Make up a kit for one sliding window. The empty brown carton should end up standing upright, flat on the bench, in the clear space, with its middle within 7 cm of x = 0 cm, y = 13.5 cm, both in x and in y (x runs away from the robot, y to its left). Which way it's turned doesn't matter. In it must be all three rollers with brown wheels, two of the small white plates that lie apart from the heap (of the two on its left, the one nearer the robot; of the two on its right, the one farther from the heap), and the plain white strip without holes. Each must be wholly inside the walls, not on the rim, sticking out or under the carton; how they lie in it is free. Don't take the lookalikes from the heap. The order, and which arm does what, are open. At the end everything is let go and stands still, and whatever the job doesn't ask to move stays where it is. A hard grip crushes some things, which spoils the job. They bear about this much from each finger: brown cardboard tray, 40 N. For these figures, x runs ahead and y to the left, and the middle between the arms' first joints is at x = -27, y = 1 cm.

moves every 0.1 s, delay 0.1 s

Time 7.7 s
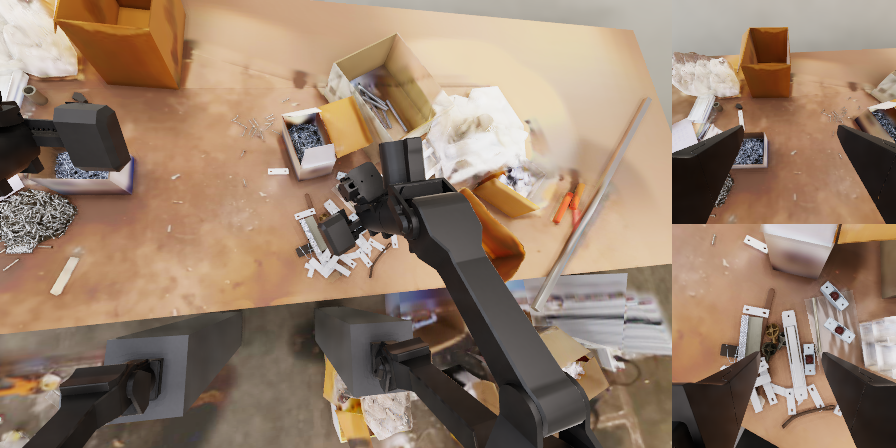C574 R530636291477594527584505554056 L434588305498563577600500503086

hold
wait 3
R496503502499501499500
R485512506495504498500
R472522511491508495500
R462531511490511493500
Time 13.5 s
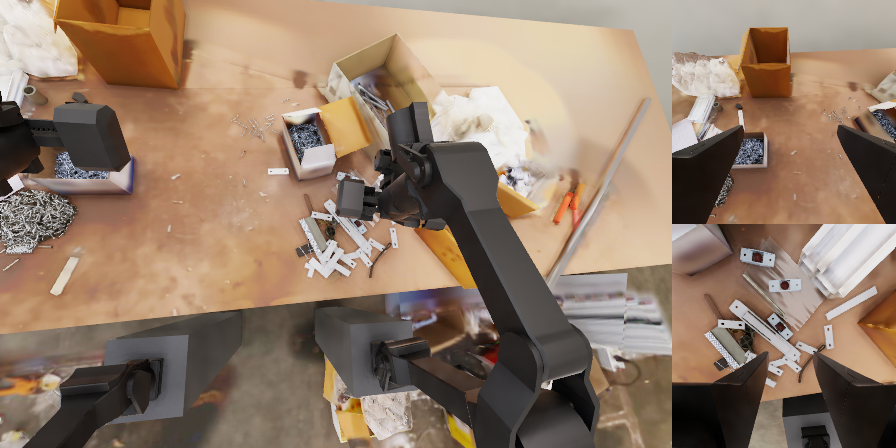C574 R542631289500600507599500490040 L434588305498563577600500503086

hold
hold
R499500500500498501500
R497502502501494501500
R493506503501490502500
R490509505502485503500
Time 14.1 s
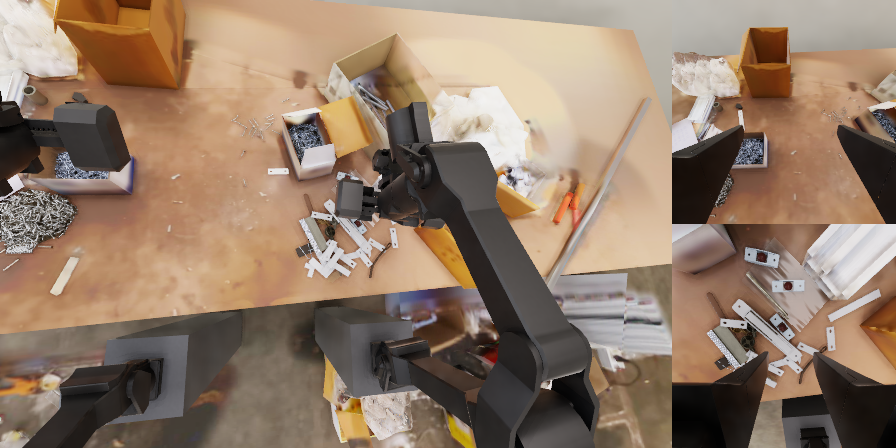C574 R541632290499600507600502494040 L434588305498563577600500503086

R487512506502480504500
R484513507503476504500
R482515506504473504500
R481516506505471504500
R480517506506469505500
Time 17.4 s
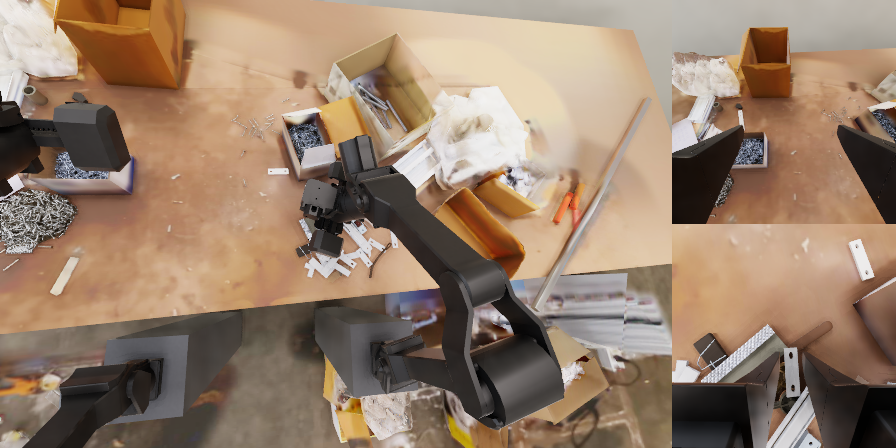C574 R515655295461592510523499597021 L434588305498563577600500503086

R498504500
R498504500
R500503500
hold
hold
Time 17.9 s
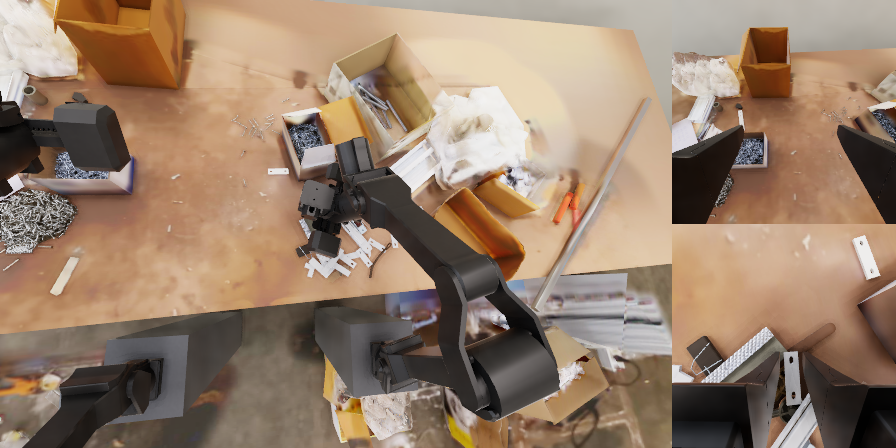C574 R514657295461592510523499597021 L434588305498563577600500503086

hold
hold
hold
R500500500500500500492
R500500500500500500492
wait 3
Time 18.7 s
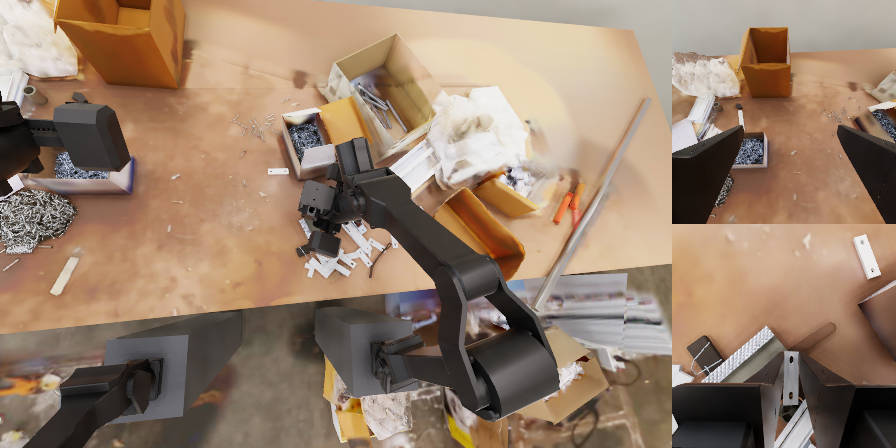C574 R514657295461592510523499597012 L434588305498563577600500503086

hold
R500500500500500500496
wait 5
R500498501
R500495500
R500497500
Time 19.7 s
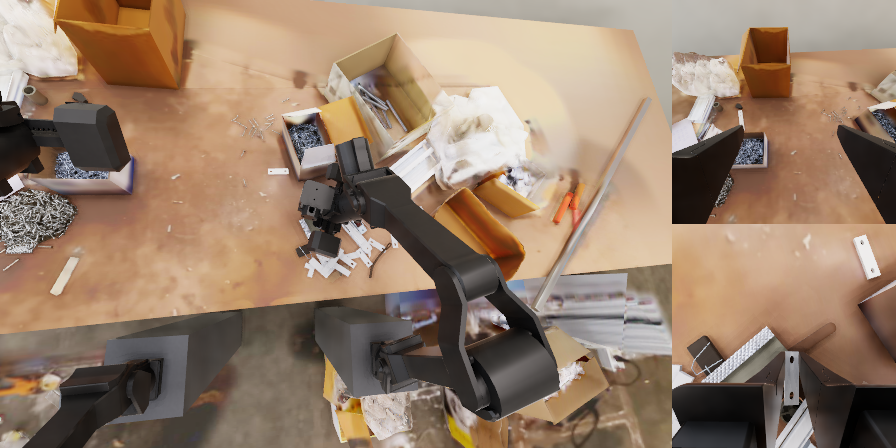C574 R514657295461592510523499597011 L434588305498563577600500503086

hold
hold
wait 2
R504494500
R507488499
R514482496500501500500
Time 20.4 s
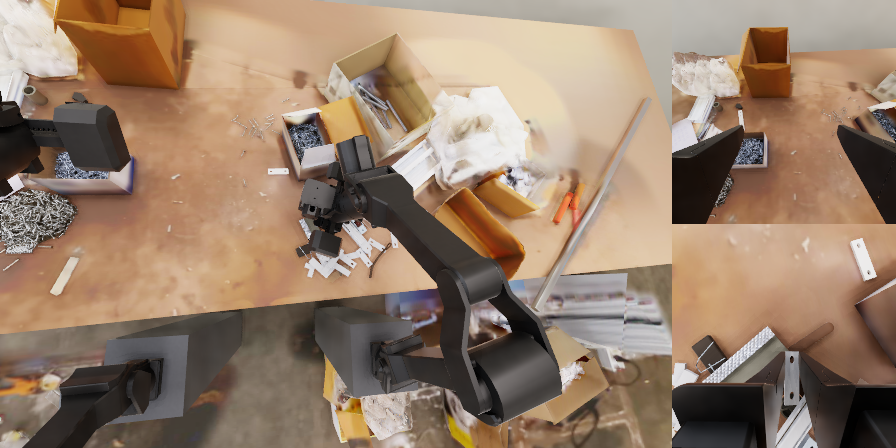C574 R515655295461592510523499597011 L434588305498563577600500503086

R519478495499503499500
R530474493497508496500
R537471492496512494500
R544470490495514493500
R546468489495515492500
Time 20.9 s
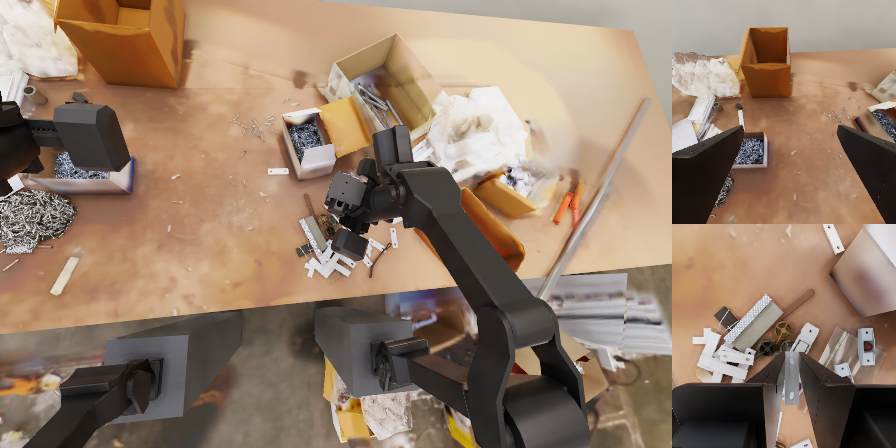C574 R529643292468594511535501594011 L434588305498563577600500503086

R548468488495516492500
R548468488495516492500
R548468488495516492500
R548468488495515492500
R547468488495515493500
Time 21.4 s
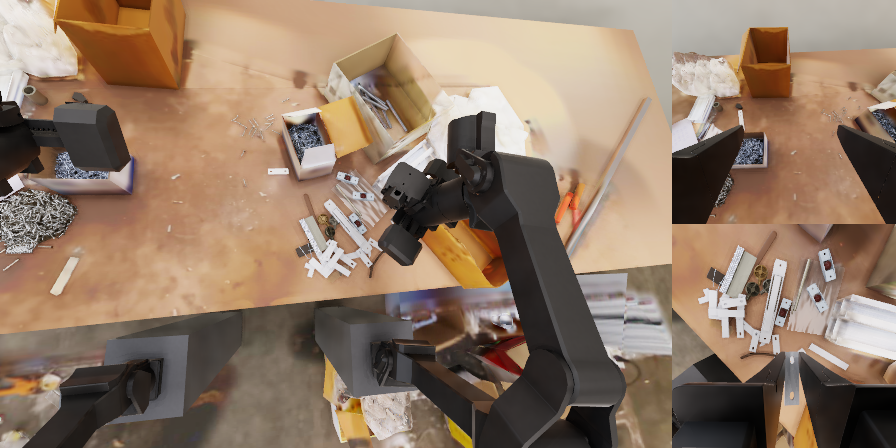C574 R552626287484598509559502581011 L434588305498563577600500503086

R548468488495515492500
R529481493497509495500
R509494497499503499500
hold
hold
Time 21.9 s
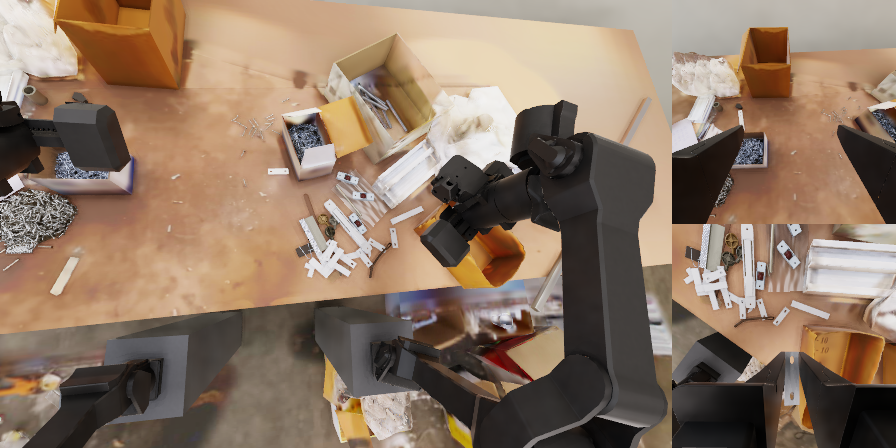C574 R567617283494600505571501570011 L434588305498563577600500503086

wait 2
R505505502500500499500
R521517505500502498500
R541534507499504497500
R556548502498506497500
R564557493497506496500
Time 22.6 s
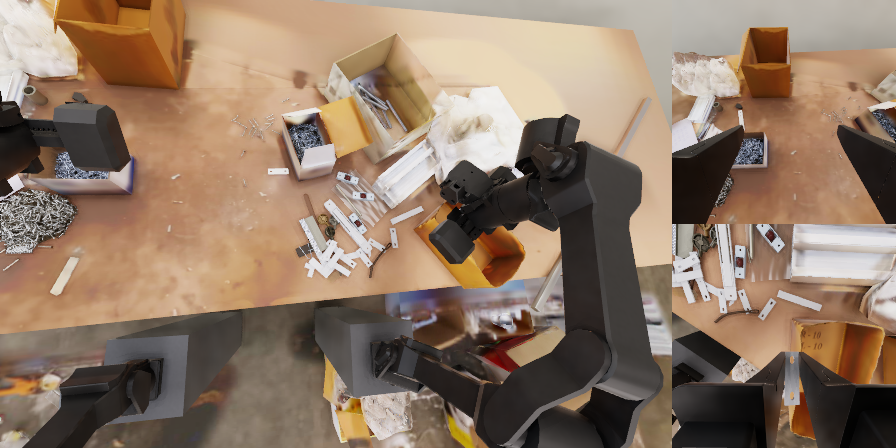C574 R578626285496600505574500567011 L434588305498563577600500503086

R564558483497507496500
R556554476497506497500
R542544475498505498500
R524528482
R510511493
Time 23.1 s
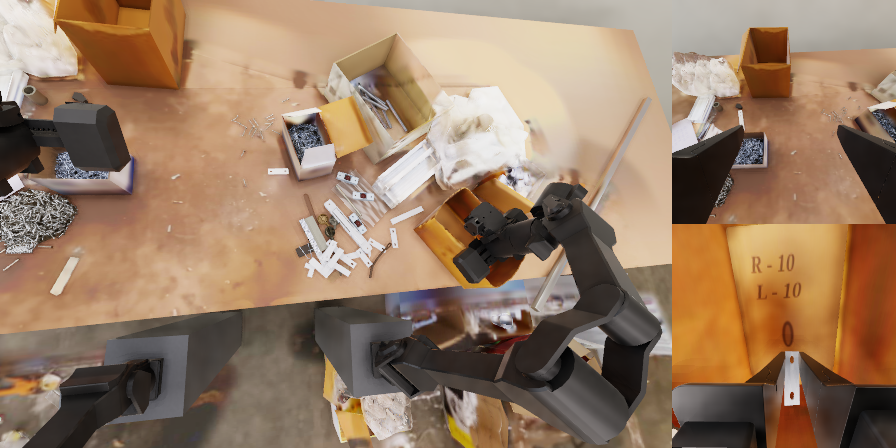C574 R604651275501600501580499560011 L434588305498563577600500503086

R502502499
hold
hold
hold
R500500500499500500510
R500500499499500500510
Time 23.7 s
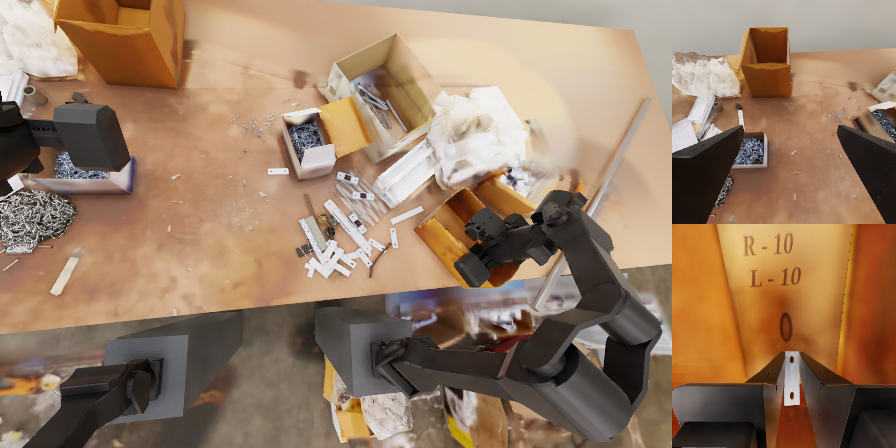C574 R605653274501600500580499560012 L434588305498563577600500503086

R501499500500500500507
hold
hold
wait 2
R500487500
R500474500
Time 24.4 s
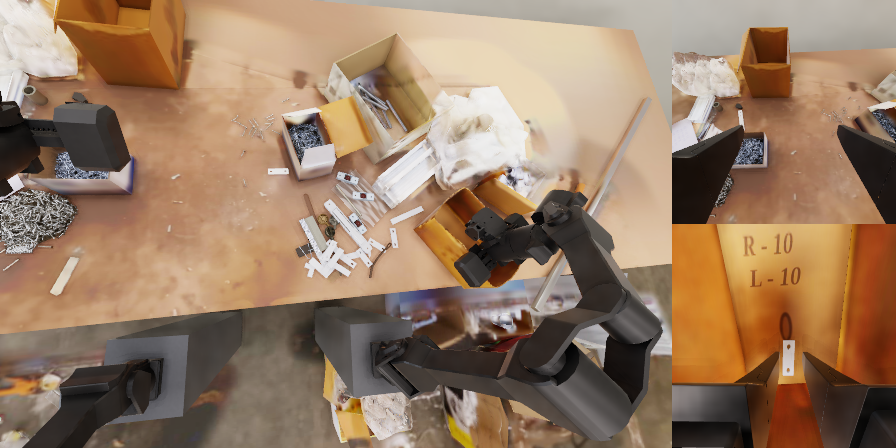C574 R605652274501600500580499560020 L434588305498563577600500503086

R496457501503507501538
R492448503507514502538
R478450511509517503524
R467457516509517503500
R459464520508517503500
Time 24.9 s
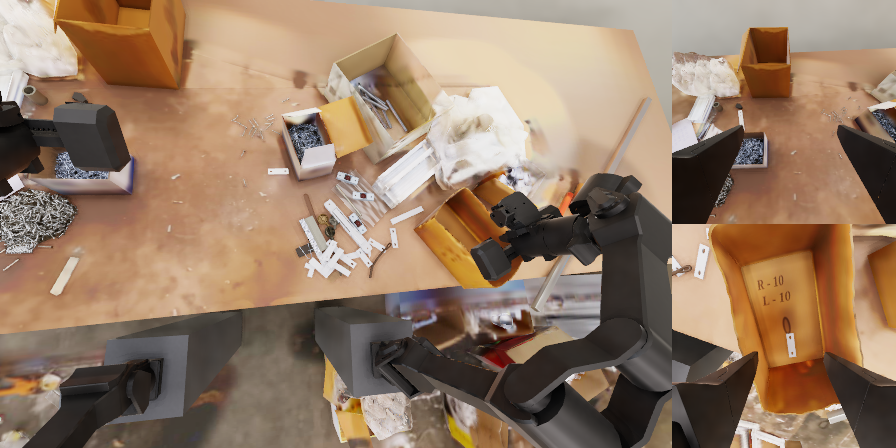C574 R600631277499600508589497545060 L434588305498563577600500503086

R457466521509517503500
R456467522509517503500
R456467522509517504500
R474480513505510503500
R491493504501504501500
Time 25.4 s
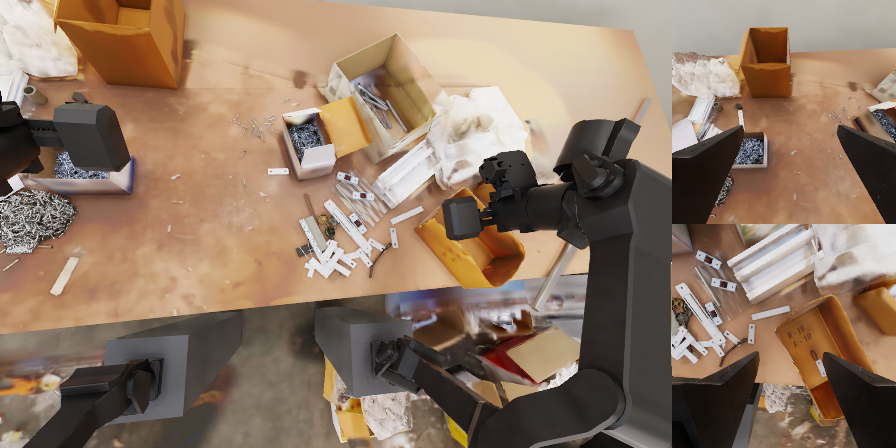C574 R579615288499597523599497517058 L434588305498563577600500503086

hold
hold
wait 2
R498502502
R492509508501501500500
R484518516501503500500
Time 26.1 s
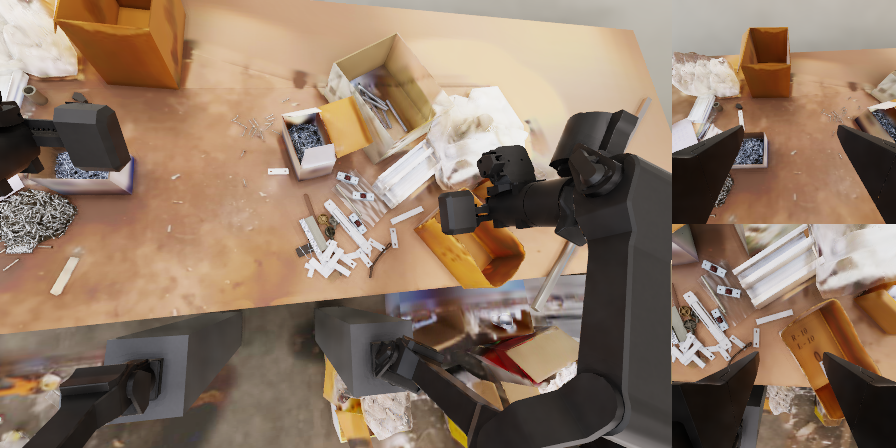C574 R577614289499597523599497515058 L434588305498563577600500503086

R476526522501505500500
R467531524502507500500
R460535523503507501500
R456536519503507501500
R455534515504508502500
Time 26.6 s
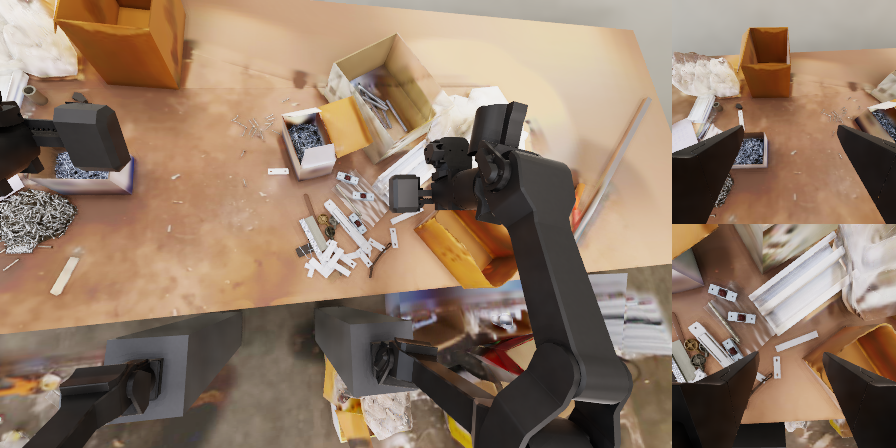C574 R562628299502596527600497506058 L434588305498563577600500503086

R456532510504507502500
R461528505504506503500
R469521501503504502500
R482513500502503501500
R493505500
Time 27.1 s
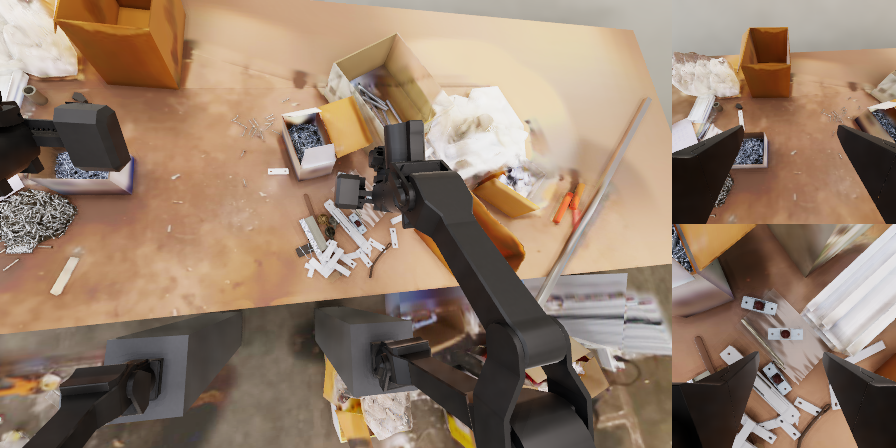C574 R543642303502595533600500496058 L434588305498563577600500503086

hold
hold
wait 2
R500510504
R501528510
R501534511
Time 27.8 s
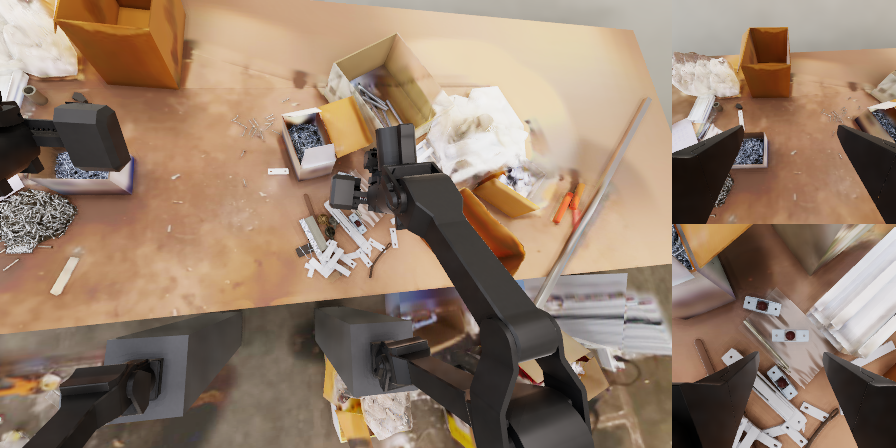C574 R542645304502594533600500495058 L434588305498563577600500503086

R500519506
R500505501
hold
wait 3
R500506502
R500516507
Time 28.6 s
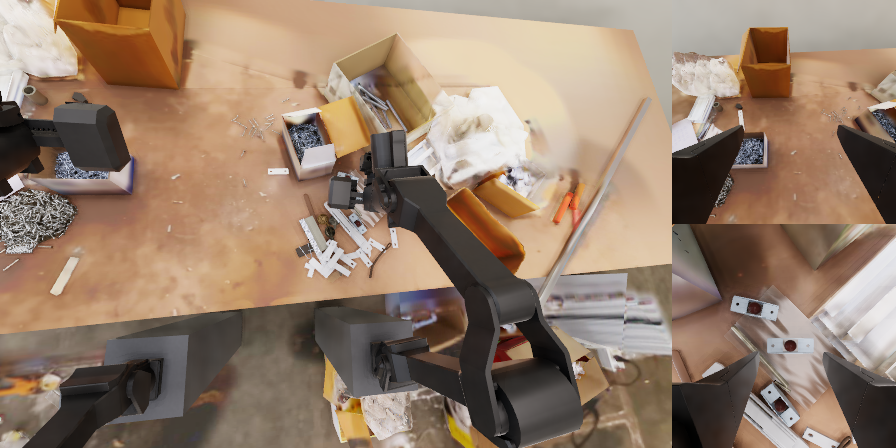C574 R542653306502594533600500495058 L434588305498563577600500503086

R500519508
R500511504
R500502501
hold
hold
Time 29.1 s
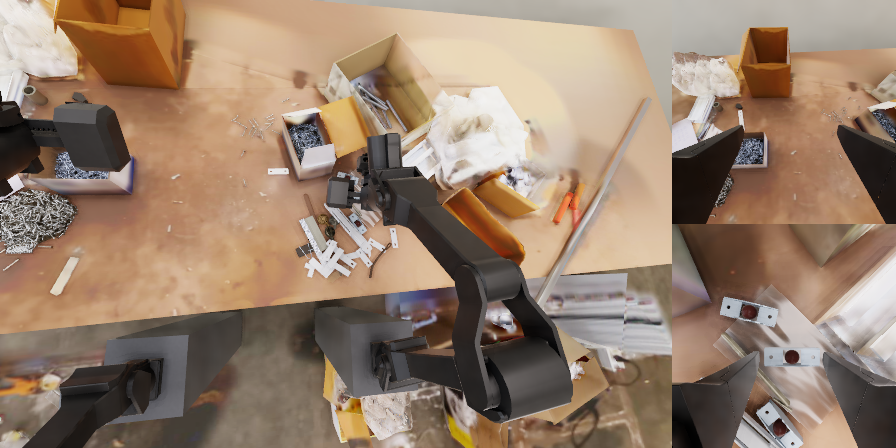C574 R543658308502594533600499495058 L434588305498563577600500503086

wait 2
R500500500500500500484
R500500500500500500484
R500500501500500500493
R500500500500500500495
R500500500500500500495
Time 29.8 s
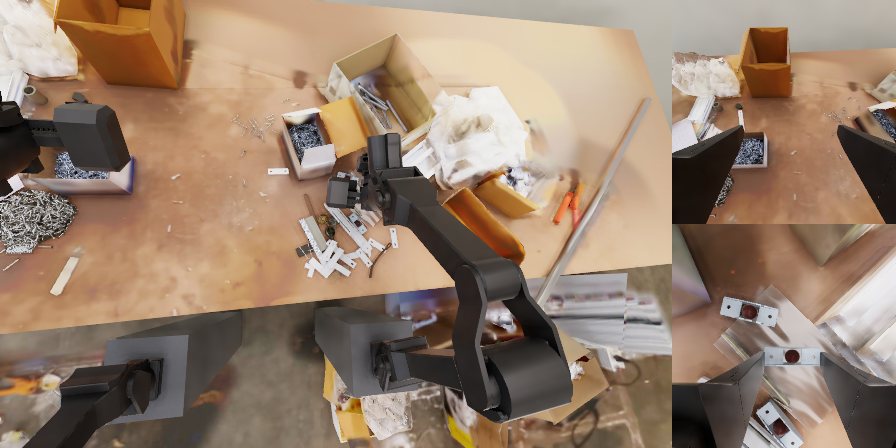C574 R542658308502594533600499495048 L434588305498563577600500503086

R500501499499500500495
R498495498500501500505
R495489494
R498481490499502501500
R502476487498504501500
R514469484495509502500
R523464482494512502500
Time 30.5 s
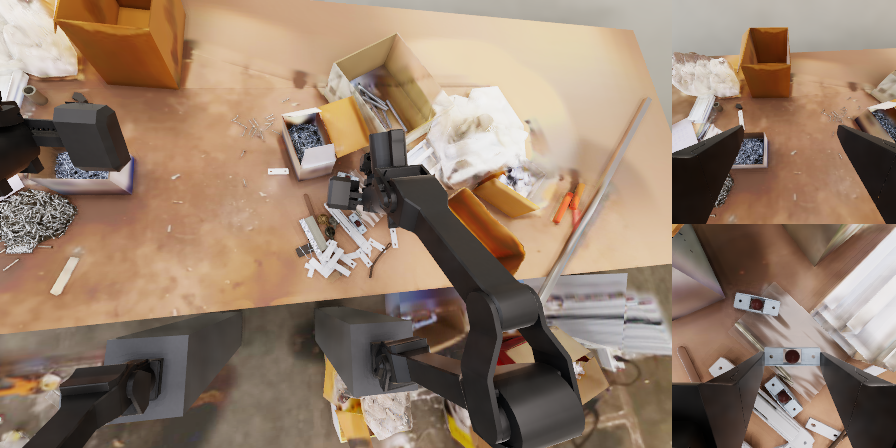C574 R542649303502595531600500491048 L434588305498563577600500503086

R535464483493515503500
R541468485493515503500
R545469485492515503500
R545468484492515503500
R545468484492515503500
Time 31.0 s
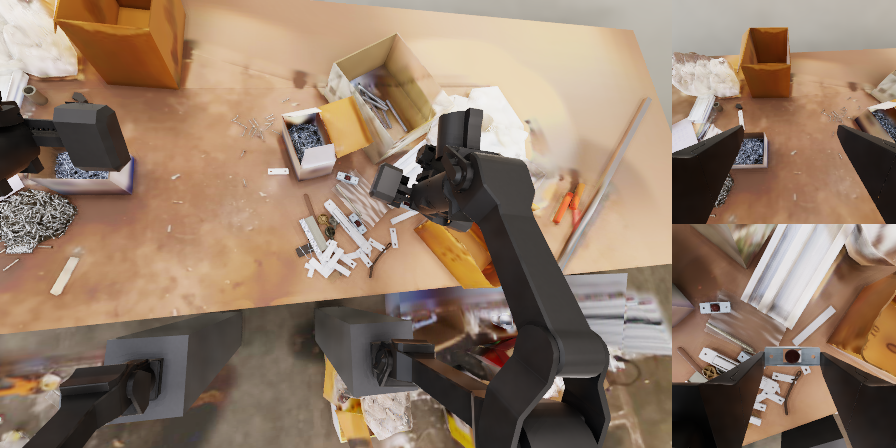C574 R561632296504598518594502465048 L434588305498563577600500503086

R545469485493515503500
R545469485492515503500
R544468485492515503500
R526481491495509501500
R509494497
